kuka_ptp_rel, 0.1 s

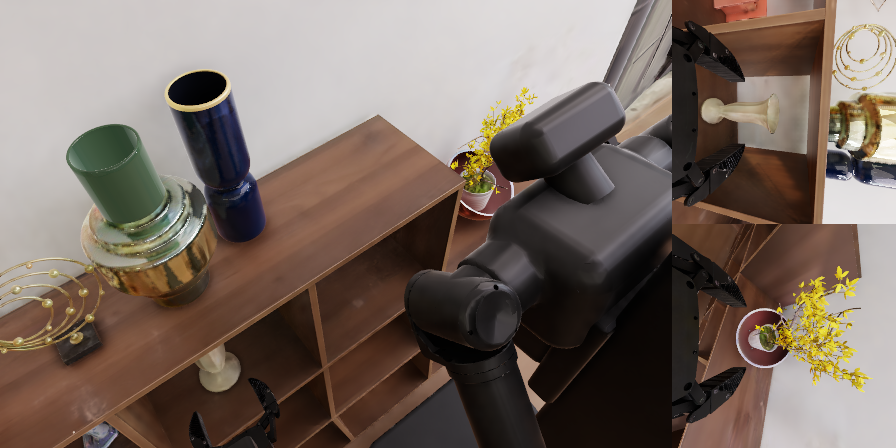R joints 62 -20 -46 -136 -35 26 32, 259 -408 214, 78 25 -58, 27 -96 -6, 105. L joints 38 7 52 -104 34 -4 -53, 258 531 238, 99 -9 -11, -9 -99 5, 105. Camera -165 514 1142, 53 -34 -78, -60 -80 -5

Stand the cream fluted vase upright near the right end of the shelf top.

R: PTP_REL {A1 -1.07, A2 -0.37, A3 1.80, A4 1.73, A5 1.64, A6 -2.09, A7 -0.07}
L: PTP_REL {A1 -0.14, A2 0.97, A3 -2.47, A4 2.79, A5 -0.05, A6 -4.16, A7 1.47}
